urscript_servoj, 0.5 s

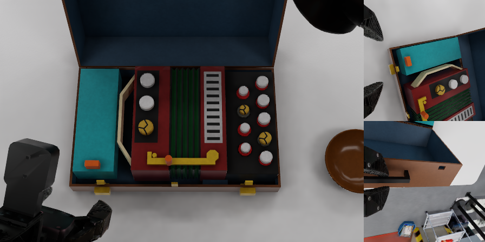R joints -82 -24 78 -79 -15 32 41, 657 29 251, 44 51 -74, 85 3 53, 18. L joints 6 41 -10 -139 97 66 70, 331 168 93, 52 -12 -85, -23 -97 0, 70. Camera 159 0 861, 36 2 -93, 3 -100 -1
servoj([-1.4243, -0.4270, 1.3643, -1.3790, -0.2643, 0.5602, 0.7101]) # right
rq_move(208) # right
servoj([0.1018, 0.7108, -0.1712, -2.4250, 1.7015, 1.1564, 1.2208]) # left
rq_move(66) # left

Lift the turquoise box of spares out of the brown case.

servoj([-1.4519, -0.5282, 1.3451, -1.5269, -0.2908, 0.6213, 0.7363]) # right
rq_move(174) # right
rq_move(64) # left
